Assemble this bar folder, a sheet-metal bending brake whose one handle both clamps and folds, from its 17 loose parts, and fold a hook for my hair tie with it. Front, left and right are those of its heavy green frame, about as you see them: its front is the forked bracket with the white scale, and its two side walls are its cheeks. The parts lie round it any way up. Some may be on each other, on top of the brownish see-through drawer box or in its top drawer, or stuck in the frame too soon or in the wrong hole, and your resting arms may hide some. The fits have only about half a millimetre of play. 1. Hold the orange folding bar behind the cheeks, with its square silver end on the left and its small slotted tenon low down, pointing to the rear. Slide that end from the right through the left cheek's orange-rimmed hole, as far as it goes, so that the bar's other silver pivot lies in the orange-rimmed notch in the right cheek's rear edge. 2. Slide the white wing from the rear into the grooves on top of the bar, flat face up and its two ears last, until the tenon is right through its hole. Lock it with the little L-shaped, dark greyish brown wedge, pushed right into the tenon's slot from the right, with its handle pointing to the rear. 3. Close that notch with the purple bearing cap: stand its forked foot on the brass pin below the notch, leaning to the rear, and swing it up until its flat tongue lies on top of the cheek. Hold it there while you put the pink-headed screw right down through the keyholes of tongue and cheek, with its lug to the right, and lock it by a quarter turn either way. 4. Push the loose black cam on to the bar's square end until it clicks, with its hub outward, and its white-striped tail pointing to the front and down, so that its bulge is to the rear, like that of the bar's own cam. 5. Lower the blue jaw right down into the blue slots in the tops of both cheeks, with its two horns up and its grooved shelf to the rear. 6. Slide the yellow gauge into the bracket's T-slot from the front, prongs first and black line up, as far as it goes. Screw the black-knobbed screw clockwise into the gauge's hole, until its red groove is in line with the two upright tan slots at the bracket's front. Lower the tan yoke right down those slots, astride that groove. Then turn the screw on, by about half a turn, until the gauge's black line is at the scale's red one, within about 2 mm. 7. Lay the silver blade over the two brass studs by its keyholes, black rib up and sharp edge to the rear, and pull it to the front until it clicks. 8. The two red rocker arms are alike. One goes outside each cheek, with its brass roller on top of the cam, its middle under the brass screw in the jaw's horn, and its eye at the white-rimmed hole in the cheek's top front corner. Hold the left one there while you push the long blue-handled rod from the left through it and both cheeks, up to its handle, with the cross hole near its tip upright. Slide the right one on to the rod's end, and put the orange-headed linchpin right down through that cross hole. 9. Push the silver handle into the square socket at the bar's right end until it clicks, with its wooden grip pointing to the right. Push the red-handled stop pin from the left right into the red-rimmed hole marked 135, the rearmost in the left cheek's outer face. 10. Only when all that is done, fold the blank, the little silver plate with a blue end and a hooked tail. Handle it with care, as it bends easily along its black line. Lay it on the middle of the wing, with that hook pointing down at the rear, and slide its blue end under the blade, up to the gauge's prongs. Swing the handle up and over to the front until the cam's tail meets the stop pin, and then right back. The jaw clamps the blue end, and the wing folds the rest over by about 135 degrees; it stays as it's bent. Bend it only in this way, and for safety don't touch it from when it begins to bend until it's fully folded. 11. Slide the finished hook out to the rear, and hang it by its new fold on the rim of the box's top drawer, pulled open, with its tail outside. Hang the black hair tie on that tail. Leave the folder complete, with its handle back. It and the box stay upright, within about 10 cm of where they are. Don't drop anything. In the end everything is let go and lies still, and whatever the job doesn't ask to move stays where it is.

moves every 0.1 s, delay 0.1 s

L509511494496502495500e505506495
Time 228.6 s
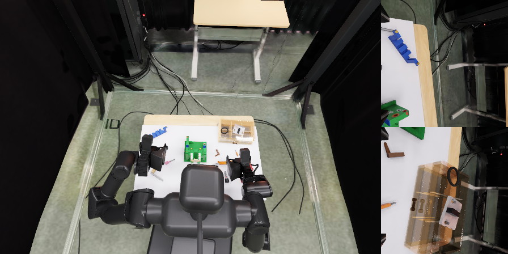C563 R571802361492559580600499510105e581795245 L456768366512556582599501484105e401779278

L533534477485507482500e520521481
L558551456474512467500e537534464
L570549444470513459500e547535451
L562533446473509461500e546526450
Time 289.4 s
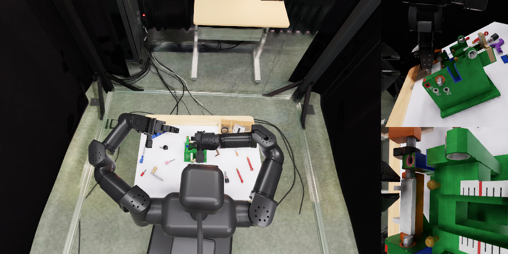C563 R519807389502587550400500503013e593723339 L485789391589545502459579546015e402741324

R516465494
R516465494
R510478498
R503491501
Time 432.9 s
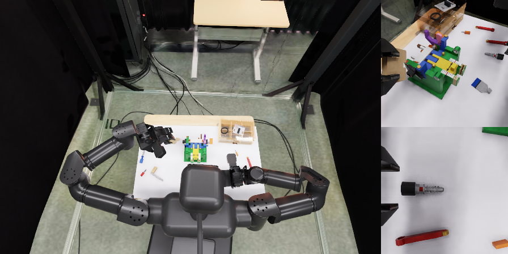C563 R560819323498599512600500509041e638736291 L479773369557580518429559462024e385722302

hold
R499511503
R499523504
R500528501
R500526499
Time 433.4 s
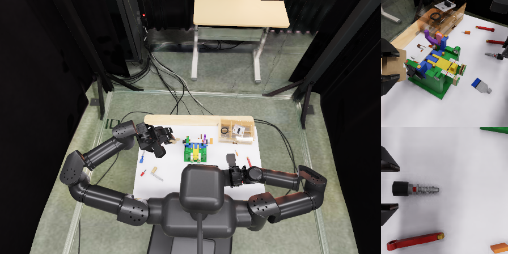C563 R560825325498599513600501510041e637738293 L479773369557580518429559462024e385722302

R500515499
R500511499
R500512500
R500511500
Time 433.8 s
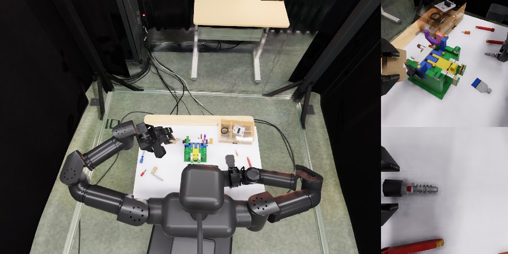C563 R560831326498599513600501510041e636740295 L479773369557580518429559462024e385722302

R500508499
R500504499
R500503498
R500502499500500500460
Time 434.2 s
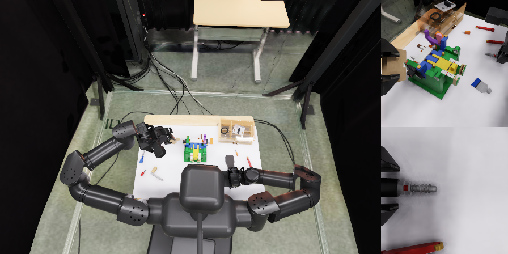C563 R560832326498599512600501510041e636741295 L479773369557580518429559462024e385722302

R500502499500501500460
R500501499500501500470
R500501498500500500477
R500501498500500500477
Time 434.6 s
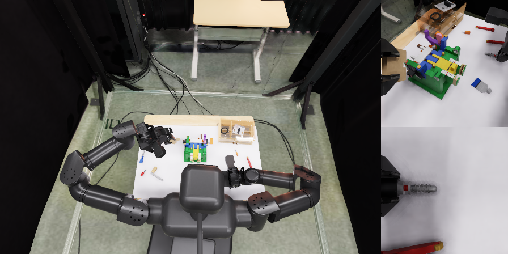C563 R560832326498599513600501509023e636741295 L479773369557580518429559462024e385722302

R500501498500500500477
R500496498
R500490498
R500487500
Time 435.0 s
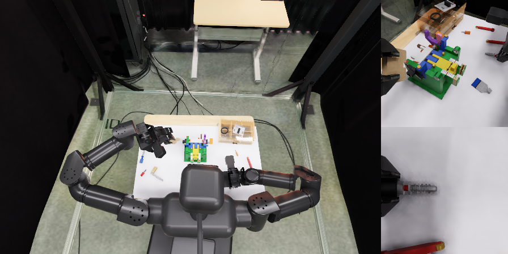C563 R560832325498599513600500509023e636741295 L479773369557580518429559462024e385722302

R500486502
R500491501
R500496501
hold
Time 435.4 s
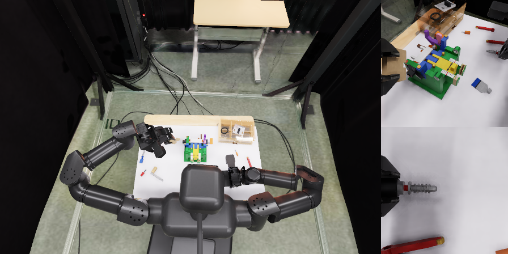C563 R560827325498599513600501509023e636739295 L479773369557580518429559462024e385722302

hold
R493498502e498501506
R475493506501500504490e491504518
R451487510503498508490e483505534
R436482509503497509490e474504546
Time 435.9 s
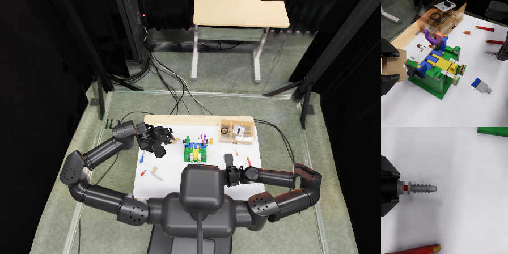C563 R551825328493599515599505508023e632740301 L479773369557580518429559462024e385722302

R431478505503496509490e466501553
R436478500503496508490e462496551
R447481495503496505490e461492545
R461486493502496503490e466491535
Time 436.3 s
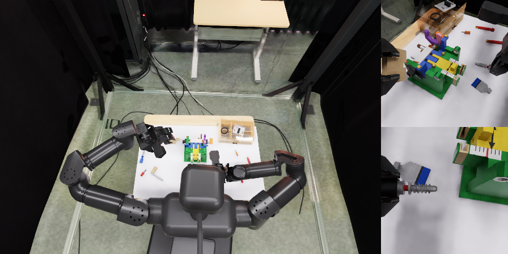C563 R528817329483597518598515512023e622740317 L479773369557580518429559462024e385722302

R477492494501497501490e477493522
R490497498e490497509
R497500499
hold
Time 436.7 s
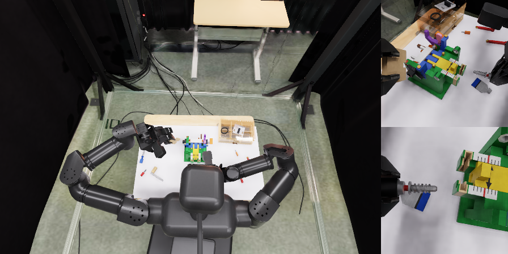C563 R520814328481596519598516515023e613738326 L479773369557580518429559462024e385722302

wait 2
R497500500e496499503
R491500503499502499490e485495512
R484501506499504497490e471489522
R480501510501506496490e458483529
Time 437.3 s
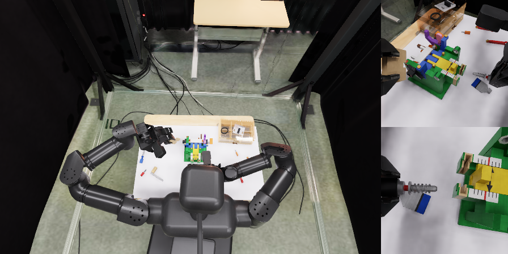C563 R517815328483597517598515511023e607735330 L479773369557580518429559462024e385722302

R481502512503507494490e449478529
R486503514504507492490e446475525
R491503515505507491490e448476519
R495501515506506492490e457479513
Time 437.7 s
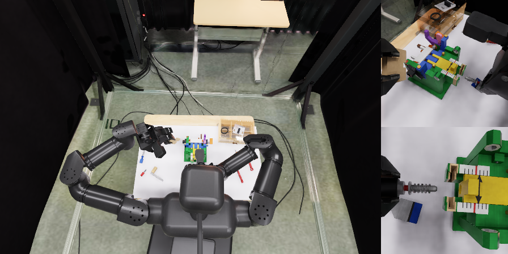C563 R511816333495597522600505500023e590728340 L479773369557580518429559462024e385722302

R498500510505503494490e472486507
R500500505503501497490e488494503
R501500502
hold
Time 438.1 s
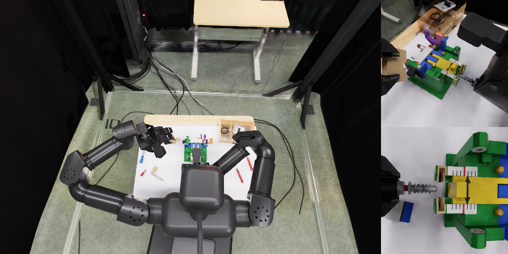C563 R510816335501597526600500497023e581724342 L479773369557580518429559462024e385722302

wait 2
R500501503
R500502505
R500503507
R501503507
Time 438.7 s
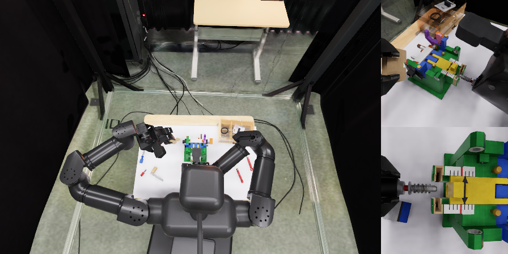C563 R510817337501596526600500497023e581724342 L479773369557580518429559462024e385722302

R502503507
R501503507e507505499
R501502506e507506499
R500501504
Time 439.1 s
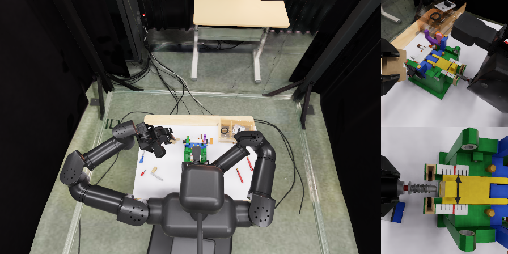C563 R510818339501596527600500497023e582725342 L479773369557580518429559462024e385722302

R500500504
R500500506
R500500506
R500499506
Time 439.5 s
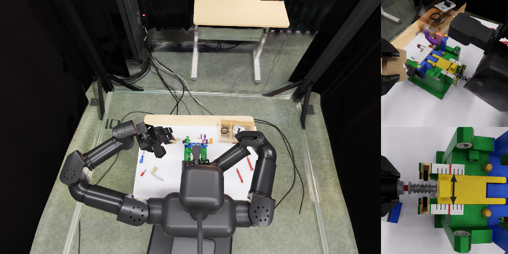C563 R511818341501596526600500497023e583725342 L479773369557580518429559462024e385722302

R500499506
R500499506
R500500506
R500500506
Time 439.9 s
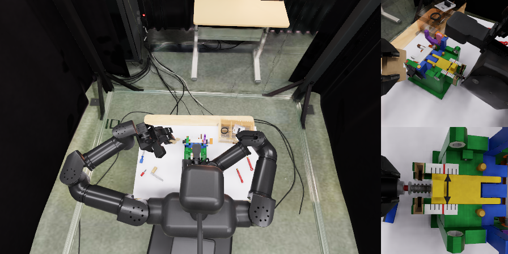C563 R511818342501596526600500497023e584725342 L479773369557580518429559462024e385722302

R500500507e506503499
R500500509e507504498
R500500511
R500500500500500500490
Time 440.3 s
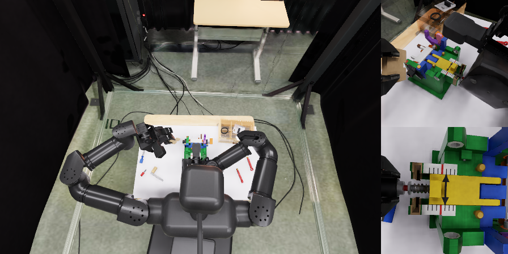C563 R511818343501597525600499499023e585726341 L479773369557580518429559462024e385722302

R500500500
hold
hold
hold
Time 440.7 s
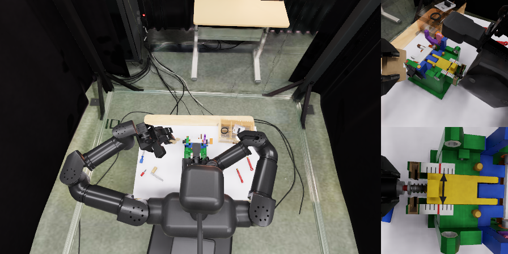C563 R511818343501597526600499498023e585726341 L479773369557580518429559462024e385722302

R499500498498500501490
R499500498496501501490
R499499501497501501490
R500499503
R500500503
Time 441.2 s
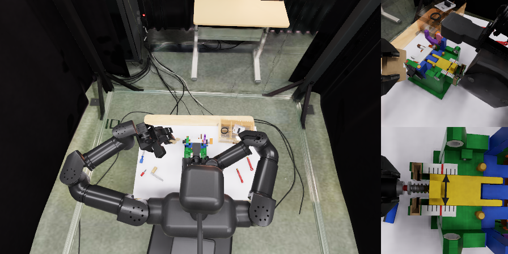C563 R511818343501598522600500498023e586726341 L479773369557580518429559462024e385722302

R500500503
R500500504
R500500505
R500499506
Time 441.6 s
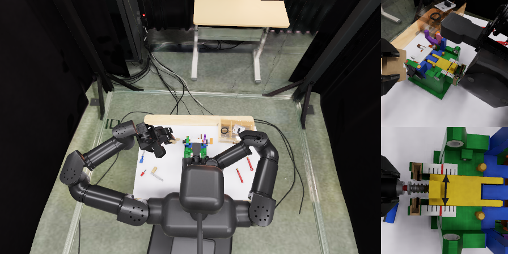C563 R510818343501598522600500498023e586726341 L479773369557580518429559462024e385722302

R500499507
R500499508
R500499510
R500500500500500500490
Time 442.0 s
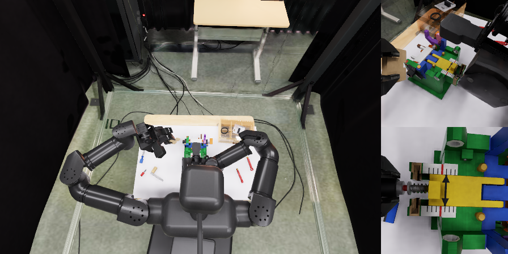C563 R511818343501598521600499499023e586726341 L479773369557580518429559462024e385722302

hold
hold
hold
hold
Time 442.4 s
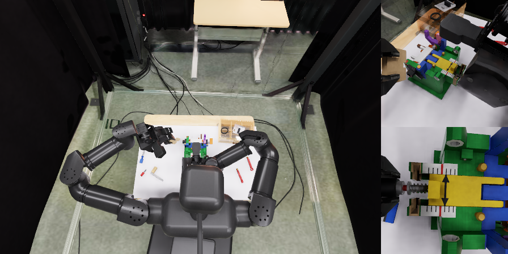C563 R511818343501598521600499499023e586726341 L479773369557580518429559462024e385722302

R500500499
R499500498
R500499498
R500497498499501501490
R501498500
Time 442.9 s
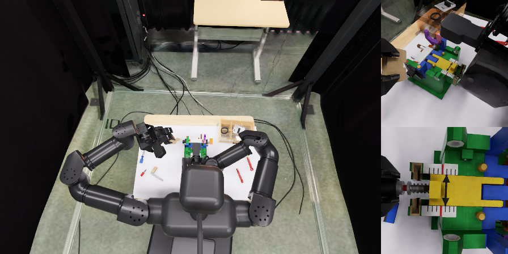C563 R510818342501598521600500498023e586726341 L479773369557580518429559462024e385722302

R501499502
R500500502
R500500502
R500500504
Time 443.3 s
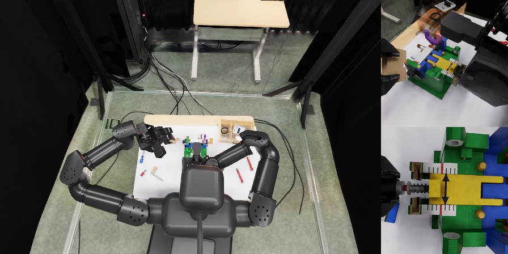C563 R511818342500598521600500498023e587726341 L479773369557580518429559462024e385722302

R500500506
R500499506e504504499
R500499507e504504499
R500500507
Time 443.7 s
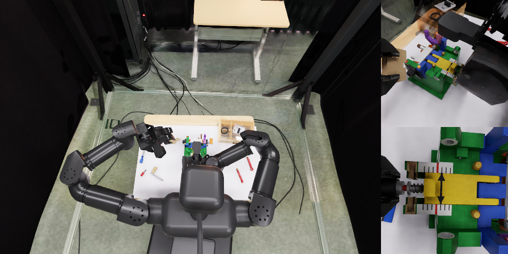C563 R511818344501598520600500498023e588727341 L479773369557580518429559462024e385722302

R500499507
R500499503
hold
hold
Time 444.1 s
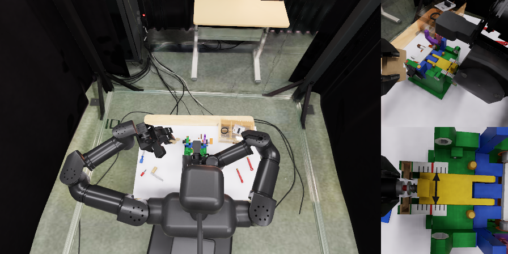C563 R511818345500598520600500498023e591727339 L479773369557580518429559462024e385722302

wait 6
R499499502499500508490
R498499502498500516490
R499499502499501520490
R499500502500501520490
R499500502501500520490
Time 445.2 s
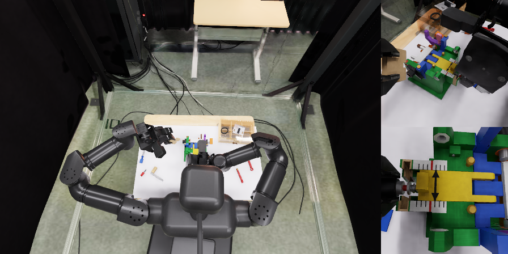C563 R510818345476595518597525498023e602729334 L479773369557580518429559462024e385722302

R499500502501500520490
R500499501501501520490
R500499501501501519490
R500499502500501519490
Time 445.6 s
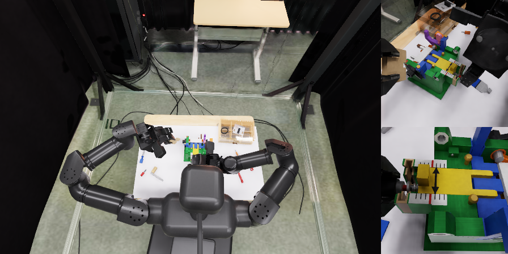C563 R509817345450584519586552498023e614733326 L479773369557580518429559462024e385722302

R500500502500501520490
R500500502501501520490
R500500502501501519490
R500500502501500519490
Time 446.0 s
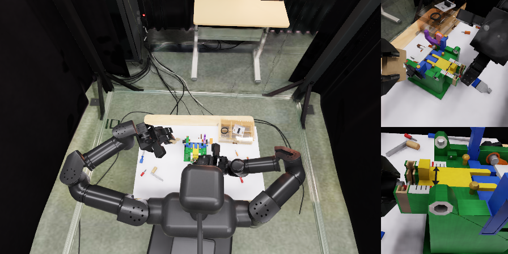C563 R509817345430569520570571498023e621737319 L479773369557580518429559462024e385722302

R501500502501500519490
R501499502501501519490
R500499503500501519490
R500500503500501520490
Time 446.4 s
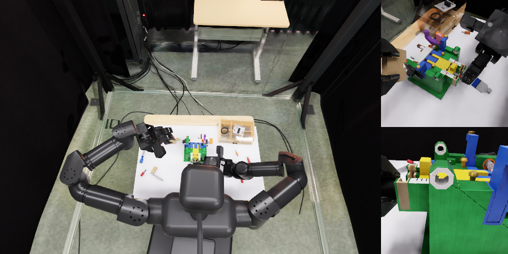C563 R509816345414547520547588499023e624742314 L479773369557580518429559462024e385722302

R500500503501501520490
R500500503501501519490
R499500503501500519490
R499500503501500519490
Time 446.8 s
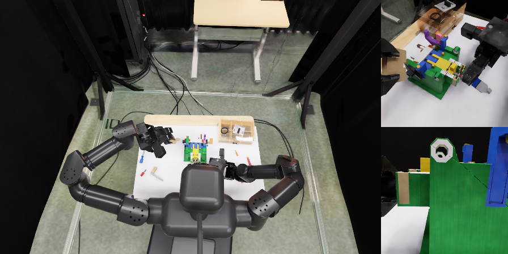C563 R509816345403517520517599500023e622749313 L479773369557580518429559462024e385722302

R499500503500501519490
R499500503500501511490
R499501503500501503490
R499500502500501501514
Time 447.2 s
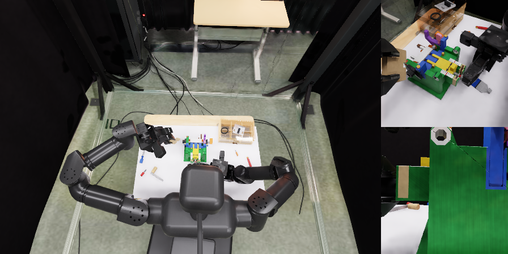C563 R509816346402500520500600500023e619754314 L479773369557580518429559462024e385722302

R499500502500501501513
R499500502500500500512
R498501498
R498501498
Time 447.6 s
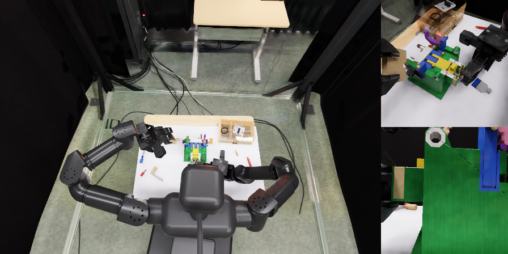C563 R509816347402500521500600501035e619754314 L479773369557580518429559462024e385722302

R498501497
R498501497
R498501497
R498501497
R498501497
R498501497
R498501497
R499501498
